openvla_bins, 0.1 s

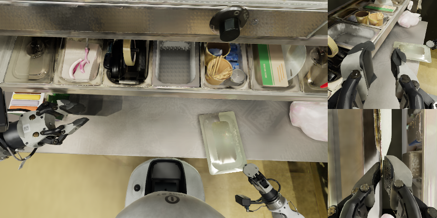R 353 247 691, -60 -77 21, 0 -26 -97, 5. L -184 11 359, 93 -33 15, 36 90 -24, 21. Camera 762, 0 -26 -97

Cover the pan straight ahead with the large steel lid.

127 127 127 127 127 127 0 128 128 128 128 128 128 47
